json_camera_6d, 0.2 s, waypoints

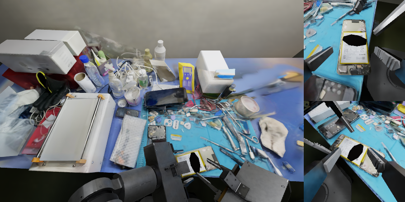R 166 209 337, -45 -6 89, 74 -59 33, 50. L 111 214 366, 70 22 68, 24 83 -50, 78. Camera 466, -3 -50 -86
{"right": {"position": [0.166, 0.209, 0.337], "rotation": [-0.503, -0.808, -0.307, 0.740, -0.586, 0.329], "gripper": 0.050}, "left": {"position": [0.111, 0.214, 0.366], "rotation": [0.677, -0.512, -0.529, 0.236, 0.832, -0.503], "gripper": 0.078}}

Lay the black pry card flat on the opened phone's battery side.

{"right": {"position": [0.178, 0.208, 0.304], "rotation": [-0.499, -0.810, -0.306, 0.746, -0.582, 0.323], "gripper": 0.049}, "left": {"position": [0.089, 0.205, 0.342], "rotation": [0.683, -0.505, -0.528, 0.232, 0.835, -0.499], "gripper": 0.078}}
